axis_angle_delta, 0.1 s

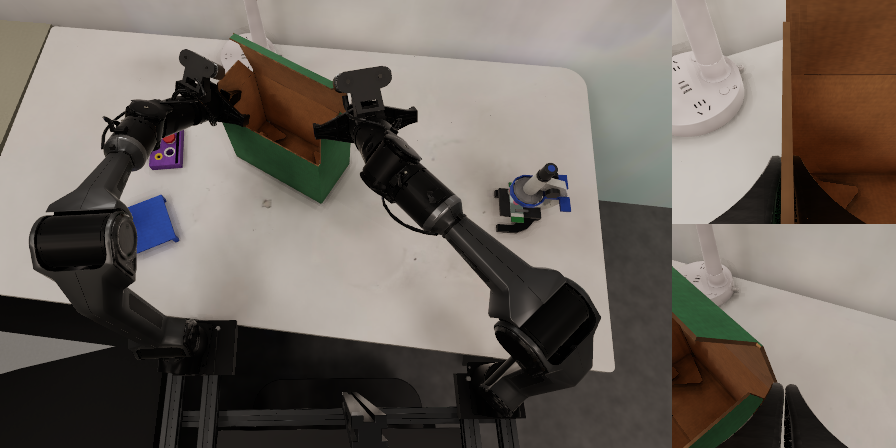R 409 16 281, 79 24 -56, 30 -95 1, 0. L 491 271 167, 74 -35 -58, -42 -91 2, 3. Camera -23 2 878, 34 4 -94, 12 -99 0

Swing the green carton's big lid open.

right position: -1.2 0.9 -0.4; rotation: -0.14 0.96 -0.26 3.7
left position: 0.3 0.3 -0.2; rotation: 0.76 -0.02 0.64 1.0; gripper: 0.0
